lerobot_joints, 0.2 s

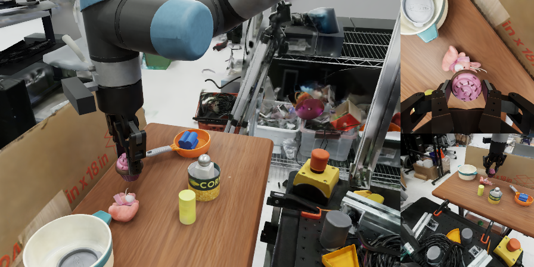R joints -191 -67 99 -122 -90 -64, 614 15 104, -1 0 -100, 80 -60 0, 46. Camera 305 454 461, 31 -81 -50, -93 -36 0
{"j1.pos": -191.2, "j2.pos": -66.6, "j3.pos": 98.6, "j4.pos": -121.7, "j5.pos": -90.2, "j6.pos": -64.5, "grip.pos": 55}

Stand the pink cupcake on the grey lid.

{"j1.pos": -179.8, "j2.pos": -65.0, "j3.pos": 94.7, "j4.pos": -119.5, "j5.pos": -90.1, "j6.pos": -53.0, "grip.pos": 7}
